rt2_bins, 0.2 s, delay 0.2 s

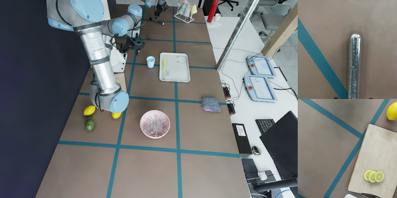R 236 -261 313, -17 1 -98, -85 -50 15, 87. L 398 762 72, -20 13 -97, -53 -85 0, 50. Camera 412 -1101 1013, -3 57 -82, 100 7 1

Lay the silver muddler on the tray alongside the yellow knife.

0 128 128 128 128 128 128 0 128 128 123 128 128 128 109
